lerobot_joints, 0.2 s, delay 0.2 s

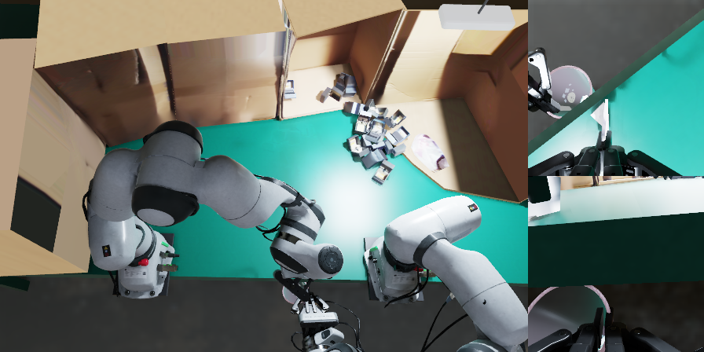R joints 22 -77 138 -126 21 122 137, -98 -135 -103, 92 10 -37, 7 -99 -10, 7. L joints -76 24 -21 -127 23 136 101, -46 -80 22, 14 18 -97, 57 79 23, 3. Camera -300 29 1284, 42 -1 -91, 2 -100 1
{"right_j1.pos": 22.4, "right_j2.pos": -76.7, "right_j3.pos": 137.9, "right_j4.pos": -126.2, "right_j5.pos": 20.8, "right_j6.pos": 121.6, "right_j7.pos": 137.2, "right_grip.pos": 7, "left_j1.pos": -76.0, "left_j2.pos": 24.1, "left_j3.pos": -21.4, "left_j4.pos": -126.9, "left_j5.pos": 23.0, "left_j6.pos": 136.0, "left_j7.pos": 101.0, "left_grip.pos": 3}

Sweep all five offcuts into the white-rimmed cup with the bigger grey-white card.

{"right_j1.pos": 21.4, "right_j2.pos": -78.5, "right_j3.pos": 138.1, "right_j4.pos": -124.3, "right_j5.pos": 20.5, "right_j6.pos": 121.8, "right_j7.pos": 136.8, "right_grip.pos": 0, "left_j1.pos": -76.9, "left_j2.pos": 26.0, "left_j3.pos": -22.3, "left_j4.pos": -125.1, "left_j5.pos": 27.1, "left_j6.pos": 136.4, "left_j7.pos": 107.3, "left_grip.pos": 0}
